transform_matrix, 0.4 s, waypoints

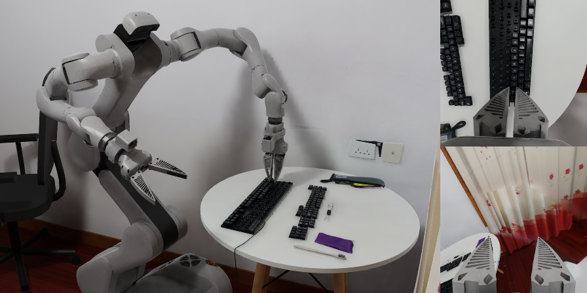R 357 -273 244, 94 -2 -35, -12 -95 -28, 119. L 364 371 41, 1 0 -100, -99 -15 -1, 13. Base. Camera 1197 -1258 842, -52 78 -34, 83 56 0
right matrix: 0.325 -0.122 0.938 0.357 -0.309 -0.951 -0.017 -0.273 0.894 -0.284 -0.347 0.244; gripper: 0.119
left matrix: 0.154 -0.988 0.006 0.364 -0.988 -0.154 0.005 0.371 -0.004 -0.006 -1.000 0.041; gripper: 0.013
base: 0.000 0.000 0.000

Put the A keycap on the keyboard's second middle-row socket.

right matrix: 0.323 -0.121 0.939 0.357 -0.309 -0.951 -0.017 -0.273 0.895 -0.284 -0.345 0.244
left matrix: 0.154 -0.988 0.007 0.364 -0.988 -0.153 0.005 0.370 -0.004 -0.007 -1.000 0.038; gripper: 0.024
